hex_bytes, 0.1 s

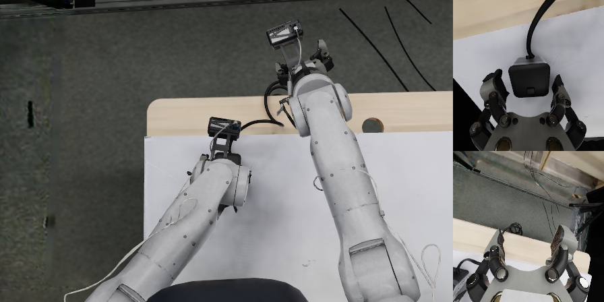R 161 1196 493, -5 70 71, 93 -24 29, 99. L 0 1316 265, 4 96 29, 99 0 -15, 93. Camera 1347, 0 97 23, 100 0 0

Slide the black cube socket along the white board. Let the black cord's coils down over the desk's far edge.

84888479A7DE80B8AC2B581080073D80080B7FF1B1
